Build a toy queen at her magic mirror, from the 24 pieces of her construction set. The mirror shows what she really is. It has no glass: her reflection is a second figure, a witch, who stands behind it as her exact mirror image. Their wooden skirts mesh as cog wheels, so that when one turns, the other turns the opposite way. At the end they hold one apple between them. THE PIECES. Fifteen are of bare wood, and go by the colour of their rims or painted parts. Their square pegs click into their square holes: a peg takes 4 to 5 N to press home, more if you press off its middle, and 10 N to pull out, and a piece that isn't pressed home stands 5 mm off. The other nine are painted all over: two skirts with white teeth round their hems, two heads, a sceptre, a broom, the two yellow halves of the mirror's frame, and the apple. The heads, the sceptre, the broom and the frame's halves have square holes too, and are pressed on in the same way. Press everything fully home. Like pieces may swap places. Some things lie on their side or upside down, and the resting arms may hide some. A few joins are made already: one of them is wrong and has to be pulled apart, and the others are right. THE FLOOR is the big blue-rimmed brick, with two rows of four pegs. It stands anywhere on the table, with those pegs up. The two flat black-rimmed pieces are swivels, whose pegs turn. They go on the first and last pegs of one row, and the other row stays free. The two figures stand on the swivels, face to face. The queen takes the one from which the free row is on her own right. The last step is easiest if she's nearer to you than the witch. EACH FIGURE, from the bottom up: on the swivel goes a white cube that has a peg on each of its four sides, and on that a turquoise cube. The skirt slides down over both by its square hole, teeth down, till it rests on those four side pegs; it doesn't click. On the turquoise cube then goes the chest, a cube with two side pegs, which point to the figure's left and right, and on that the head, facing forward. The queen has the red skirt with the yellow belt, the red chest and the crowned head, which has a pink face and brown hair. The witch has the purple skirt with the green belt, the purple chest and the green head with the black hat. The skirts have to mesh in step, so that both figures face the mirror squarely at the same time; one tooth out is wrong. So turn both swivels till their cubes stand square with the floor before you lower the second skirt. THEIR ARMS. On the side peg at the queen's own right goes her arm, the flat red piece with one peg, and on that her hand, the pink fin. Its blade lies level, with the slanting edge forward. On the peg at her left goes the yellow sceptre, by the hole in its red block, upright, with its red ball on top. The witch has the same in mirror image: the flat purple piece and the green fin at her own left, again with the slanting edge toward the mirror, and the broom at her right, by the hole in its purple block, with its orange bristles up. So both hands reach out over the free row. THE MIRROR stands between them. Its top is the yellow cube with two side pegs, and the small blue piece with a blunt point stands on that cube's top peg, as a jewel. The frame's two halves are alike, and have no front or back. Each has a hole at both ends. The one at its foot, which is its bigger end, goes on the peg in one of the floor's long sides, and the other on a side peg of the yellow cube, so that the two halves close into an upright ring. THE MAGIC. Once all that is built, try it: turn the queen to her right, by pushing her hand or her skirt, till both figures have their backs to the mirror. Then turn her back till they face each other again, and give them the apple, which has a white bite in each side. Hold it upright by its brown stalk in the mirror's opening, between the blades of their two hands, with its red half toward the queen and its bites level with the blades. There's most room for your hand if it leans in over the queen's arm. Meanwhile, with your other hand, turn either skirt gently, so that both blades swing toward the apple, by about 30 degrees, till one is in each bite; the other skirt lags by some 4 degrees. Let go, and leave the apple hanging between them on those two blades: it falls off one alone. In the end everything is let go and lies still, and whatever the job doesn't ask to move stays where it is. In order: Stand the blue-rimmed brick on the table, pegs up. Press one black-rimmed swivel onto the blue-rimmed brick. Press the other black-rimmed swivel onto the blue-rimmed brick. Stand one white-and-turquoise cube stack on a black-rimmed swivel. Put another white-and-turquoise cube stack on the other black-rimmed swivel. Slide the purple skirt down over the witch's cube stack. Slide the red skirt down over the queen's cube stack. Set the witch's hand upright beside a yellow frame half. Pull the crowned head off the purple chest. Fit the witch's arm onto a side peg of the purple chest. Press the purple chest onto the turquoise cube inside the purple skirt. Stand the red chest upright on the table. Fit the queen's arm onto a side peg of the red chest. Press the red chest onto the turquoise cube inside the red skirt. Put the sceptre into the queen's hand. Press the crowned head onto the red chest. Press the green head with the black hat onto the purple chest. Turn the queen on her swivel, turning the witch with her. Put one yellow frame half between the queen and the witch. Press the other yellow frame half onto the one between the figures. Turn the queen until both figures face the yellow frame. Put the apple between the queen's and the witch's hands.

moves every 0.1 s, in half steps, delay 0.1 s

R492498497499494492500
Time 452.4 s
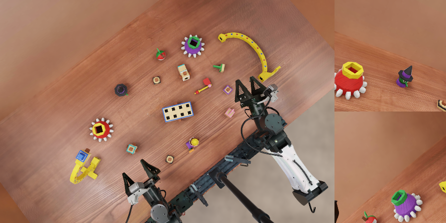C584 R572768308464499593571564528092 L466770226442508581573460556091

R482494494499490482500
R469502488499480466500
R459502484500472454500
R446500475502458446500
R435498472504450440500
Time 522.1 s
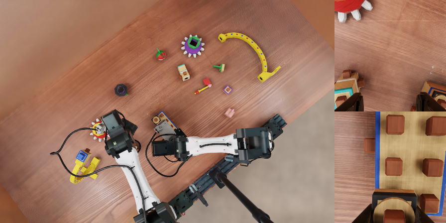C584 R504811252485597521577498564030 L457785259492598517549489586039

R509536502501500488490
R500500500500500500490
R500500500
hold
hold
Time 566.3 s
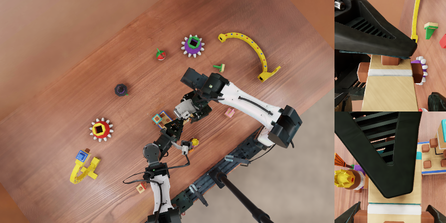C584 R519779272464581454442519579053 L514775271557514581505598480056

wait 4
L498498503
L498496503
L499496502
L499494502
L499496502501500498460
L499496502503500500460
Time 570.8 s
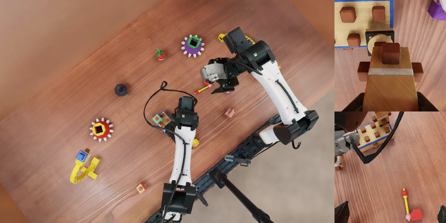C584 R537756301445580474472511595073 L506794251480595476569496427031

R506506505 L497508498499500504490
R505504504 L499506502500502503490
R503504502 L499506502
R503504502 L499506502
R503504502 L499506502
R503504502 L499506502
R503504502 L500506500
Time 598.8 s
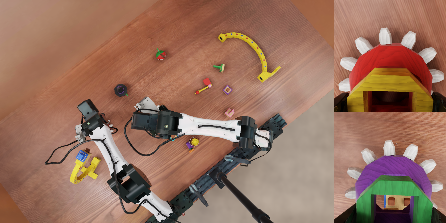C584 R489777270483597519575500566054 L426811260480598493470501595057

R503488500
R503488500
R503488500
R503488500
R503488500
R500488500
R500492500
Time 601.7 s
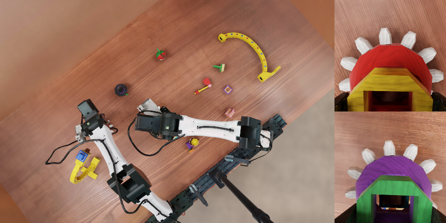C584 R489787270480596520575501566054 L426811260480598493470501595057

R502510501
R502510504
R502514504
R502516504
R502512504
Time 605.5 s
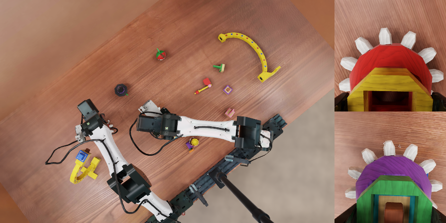C584 R489795270480596520574501567054 L426811260480598493470501595057

R500516500
R500516500
R500516500
R500516500
R500516500
R500516500
R500512500
R500504500
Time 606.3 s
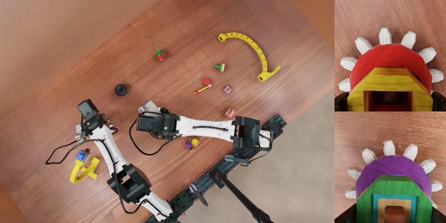C584 R489797270481596520574500568054 L426811260480598493470501595057

hold
hold
R500502500500500500514
R500502500500500500512
R500502500500500500509
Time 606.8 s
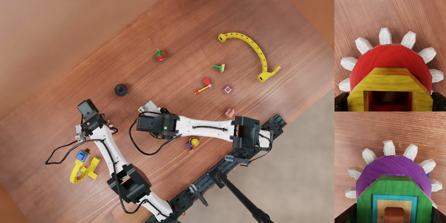C584 R489797270481596520574501568065 L426811260480598493470501595057

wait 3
R492462497499500507500
R483422492502500517500
R494404498502498514500 L493458512508500506490
R503390510503498512500 L486414525516500512490
R524386528506494505500 L508406516514506508490
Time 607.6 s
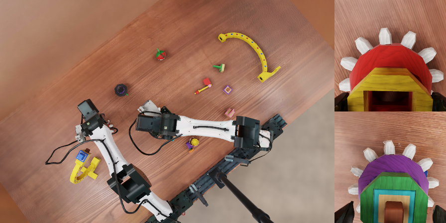C584 R490792270483597520573499568065 L426810260481598492470502595057

R538388542510490497500 L531400509512512507490
R558410573510486487500 L564386502512522507490
R568430591513480480500 L592382498511532506490
R590486603507474465500 L619384496509542505490
R603530605501468453500 L632390493510546503490
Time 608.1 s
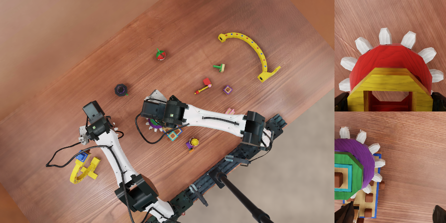C584 R504784283498598520567487573065 L438796257479598495483502599057

R607544606495464451500 L638396488509550502490
R613552603491462447500 L639400487510552500490
R599544607487460455500 L639406487510558500490
R590530613485460461500 L641412485510562500490
R592530612477460462500 L641420485508570499490
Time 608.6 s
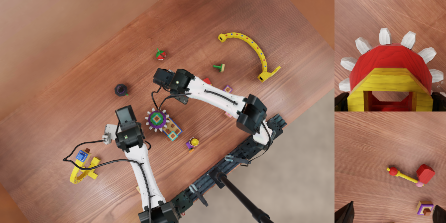C584 R526792306524596513549476584065 L466779253479598502520502598057

R594530614471460465500 L641426485508576499490
R591532608468460470500 L639448494508574499490
R590534603465462473500 L640466500507570498490
R577532583468466480500 L623498507502554497490
R567532567473470486500 L608522511499540494490
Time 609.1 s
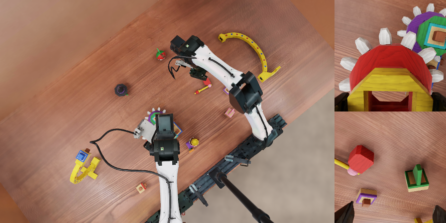C584 R546802327542590496530490595065 L493773252482598511563503578057

R551528535479476488500 L577526512501524496490
R540524511482480491500 L555526510502514497490
R523514500488486493500 L534516506502506497490
R512508497492490494500 L520504503
R506502499498494496500 L512494504505500496490
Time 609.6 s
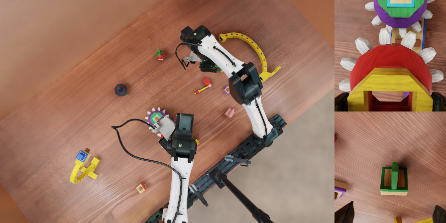C584 R553806331546588491521499598065 L503778253483598511571505570057

R503500502 L512492504505500496490
L512492504505500496490
L512492504506500495490
L512492504506500495490
L512492504505500496490
L512492504505500496490
R500496500 L512492504505500496490
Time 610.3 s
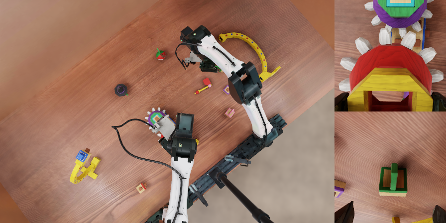C584 R554807331548587491520500598065 L503778253483598511571505570057

R499494502 L512492504505500496490
R499494502 L512492504505500496490
R499496502 L512492504505500496490
R498496503 L512492504505500496490
R496496502 L508492503505500496490
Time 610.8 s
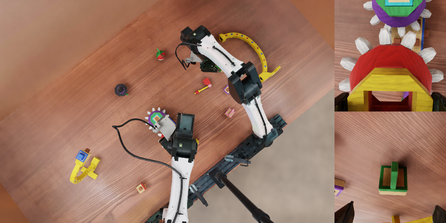C584 R554807331548587491520500598065 L503778253483598511572504570057

R496496502 L506492502
R499496502 L504492501
R499496502 L504492501
R497496500 L504492501
R497496500 L504492501
R499496502 L503492500
R499496502 L503492500
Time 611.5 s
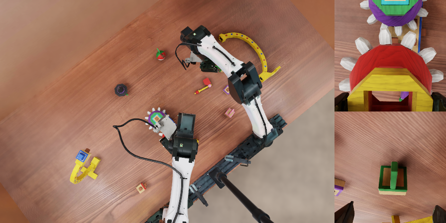C584 R554807331548587491520500598065 L504778254484598512572503570057

R499496502 L500492500
R497496500 L500492500
R497496500 L500492500
R499496502 L500492500
R499496502 L500492500
R499496502 L500494500
R497496500 L500496500
R497496500
R499496502
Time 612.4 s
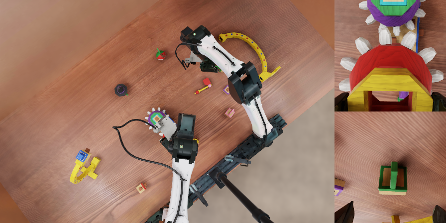C584 R554807331548587491520500598065 L504777254484598513572502570057

R499496502
R499496502 L500506500
R499496502 L500512500
R497496500 L501518498
R497496500 L501518496
R499496502 L501518496498500499490
R499496502 L501520498
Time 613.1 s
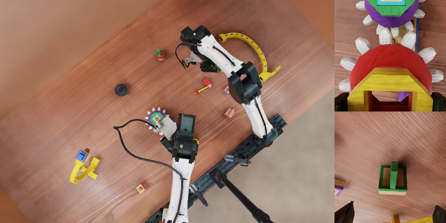C584 R554807332548587491520500598065 L504780254485598514572501570057

R499496502 L500520497501498498490
L500516497
L499516494
L500518497
L500520497
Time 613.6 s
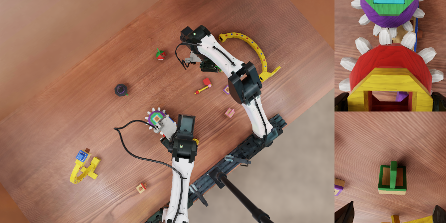C584 R554806332548587491520499598065 L505783255485598516571499570057

L501520496
L501522496
L501522496
L501522496
L498522496
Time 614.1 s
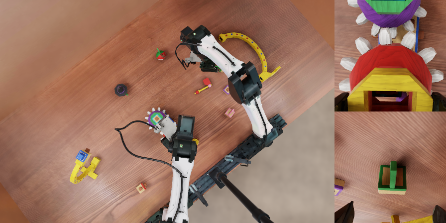C584 R554806332548587491520499598065 L505786255485598516571499570057

L497524498494500501490
L497522498494500501490
L495522496
L495526494
L495528494494500501490
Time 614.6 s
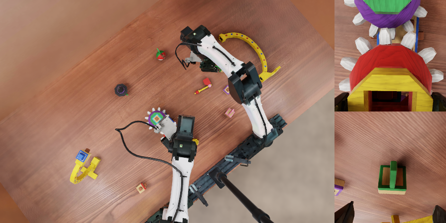C584 R554806332548587491520499598065 L505788255486598516571499570057

L498528496494502501490
L500526497494502501490
L498528499494502501490
L497530498494502501490
L497534498494502501490
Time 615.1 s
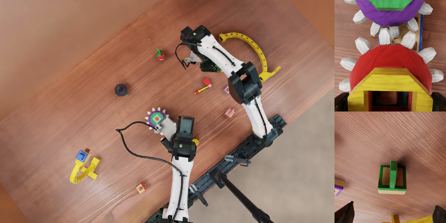C584 R554806332548587491520499598065 L505791254485598516571499570057

L497536500494502501490
L497534498493502502490
L497536498493502502490
L497538498492502501490
L494538498492502501490
